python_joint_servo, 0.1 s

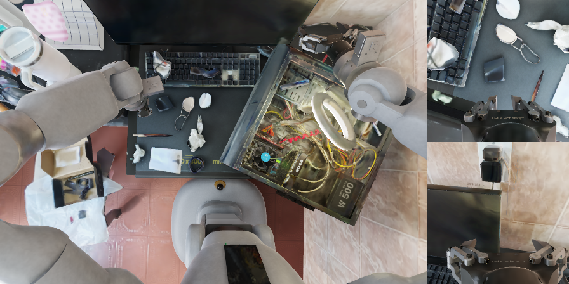R joints -121 -45 67 106 128 -3 29, 657 -221 312, 80 12 -59, 16 -99 1, 102. L joints 125 61 -44 -95 -78 26 28, 458 279 99, 1 0 -100, -96 -30 -1, 29. Camera 295 74 971, 5 -2 -100, 2 -100 2
right.servo_j([-2.109, -0.789, 1.174, 1.845, 2.231, -0.053, 0.511])
right.gripper.move(0.102)
left.servo_j([2.189, 1.060, -0.769, -1.665, -1.370, 0.461, 0.491])
left.gripper.move(0.029)

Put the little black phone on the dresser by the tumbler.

left.servo_j([2.218, 1.094, -0.793, -1.608, -1.383, 0.468, 0.526])
left.gripper.move(0.030)
